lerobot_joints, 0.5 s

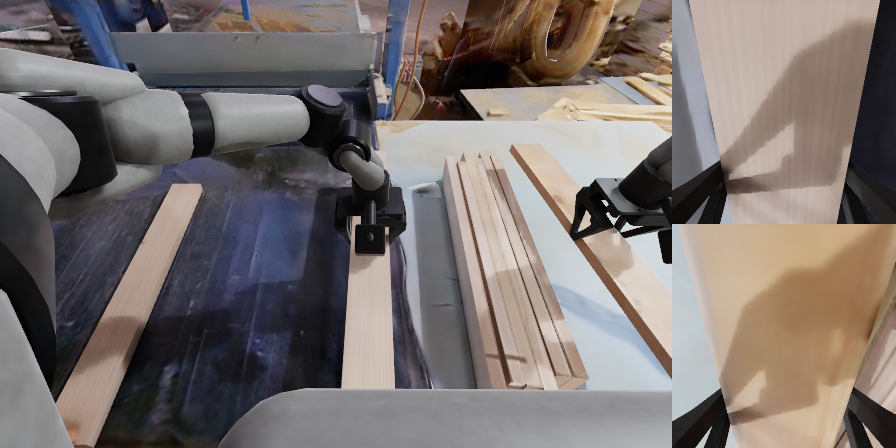R joints -64 75 -61 -94 -77 -68 -13, 429 -359 116, 11 6 -99, -5 100 5, 67. L joints -68 28 -72 -87 -30 -41 -67, 459 0 68, -1 -7 -100, 7 100 -7, 67. Torso joints 709. Base. Camera 64 60 505, 70 0 -71, 0 -100 0
{"right_j1.pos": -63.9, "right_j2.pos": 74.9, "right_j3.pos": -61.2, "right_j4.pos": -94.4, "right_j5.pos": -77.3, "right_j6.pos": -67.5, "right_j7.pos": -13.0, "right_grip.pos": 74, "left_j1.pos": -68.1, "left_j2.pos": 27.7, "left_j3.pos": -72.0, "left_j4.pos": -87.4, "left_j5.pos": -30.2, "left_j6.pos": -41.2, "left_j7.pos": -66.9, "left_grip.pos": 75, "t1.pos": 708.8, "forward.pos": 0.0, "left.pos": 0.0, "turn_left.pos": 0.0}

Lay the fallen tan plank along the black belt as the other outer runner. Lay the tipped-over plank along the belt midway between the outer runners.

{"right_j1.pos": -64.2, "right_j2.pos": 74.9, "right_j3.pos": -61.5, "right_j4.pos": -94.5, "right_j5.pos": -75.7, "right_j6.pos": -67.5, "right_j7.pos": -14.4, "right_grip.pos": 28, "left_j1.pos": -68.2, "left_j2.pos": 36.4, "left_j3.pos": -73.1, "left_j4.pos": -91.3, "left_j5.pos": -33.2, "left_j6.pos": -44.2, "left_j7.pos": -62.0, "left_grip.pos": 29, "t1.pos": 708.8, "forward.pos": 0.0, "left.pos": 0.0, "turn_left.pos": 0.0}
